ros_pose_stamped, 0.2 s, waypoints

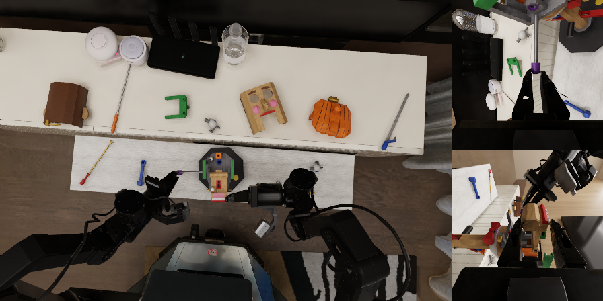R 299 -46 150, -10 99 -3, 4 4 100, 36. L 344 103 122, 67 -42 -62, -70 -7 -71, 12. Camera 384 -34 870, 5 1 -100, 8 -100 -1
right_pose: {position: {x: 0.2993, y: -0.0462, z: 0.1499}, orientation: {x: 0.020, y: -0.718, z: -0.694, w: 0.050}}
right_gripper: {position: 0.0359}
left_pose: {position: {x: 0.3440, y: 0.1033, z: 0.1219}, orientation: {x: -0.600, y: 0.671, z: -0.419, w: 0.122}}
left_gripper: {position: 0.0125}

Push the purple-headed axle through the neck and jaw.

right_pose: {position: {x: 0.3020, y: -0.0451, z: 0.1396}, orientation: {x: 0.045, y: -0.712, z: -0.700, w: 0.031}}
right_gripper: {position: 0.0000}
left_pose: {position: {x: 0.3439, y: 0.1034, z: 0.1217}, orientation: {x: -0.600, y: 0.672, z: -0.418, w: 0.121}}
left_gripper: {position: 0.0000}
